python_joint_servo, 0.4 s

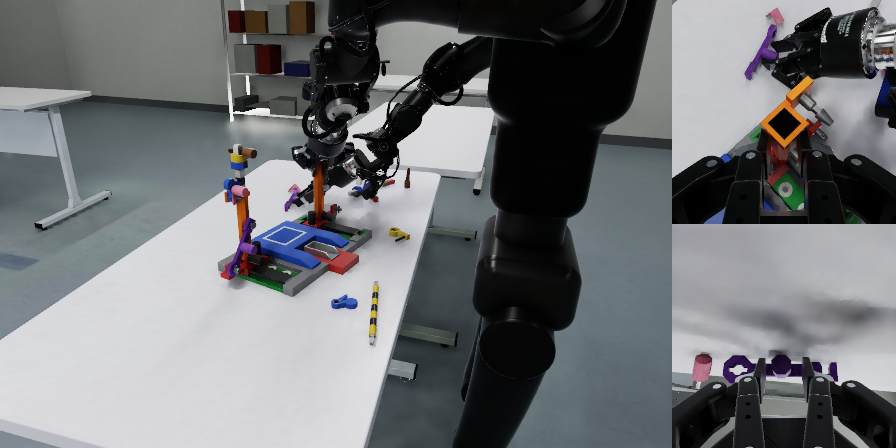R joints 58 -5 -23 41 116 10 17, 559 -172 18, 78 11 -61, -20 98 -8, 35. L joints -94 4 34 -74 63 -2 1, 448 -41 148, 40 -57 -72, -82 -58 1, 22. Camera 28 912 470, 34 -85 -40, -93 -37 0
right.servo_j([1.019, -0.080, -0.402, 0.714, 2.021, 0.173, 0.299])
right.gripper.move(0.035)
left.servo_j([-1.643, 0.071, 0.585, -1.286, 1.102, -0.029, 0.020])
left.gripper.move(0.022)

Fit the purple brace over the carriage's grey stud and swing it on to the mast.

right.servo_j([1.019, -0.075, -0.402, 0.713, 2.021, 0.174, 0.316])
right.gripper.move(0.000)
left.gripper.move(0.000)
